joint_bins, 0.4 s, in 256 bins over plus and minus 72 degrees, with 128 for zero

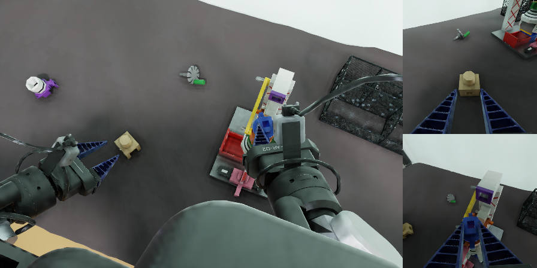R joints -28 -38 50 -135 0 67 -42, 389 0 213, 74 46 -50, 51 -86 -4, 26. L joints 28 61 -26 -103 33 -21 86, 273 297 64, 81 -41 -43, -45 -89 0, 41. Camera 114 21 892, 30 12 -95, 36 -93 0

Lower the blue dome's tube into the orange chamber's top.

129 128 129 129 129 126 128 38 128 128 128 128 128 128 128 100
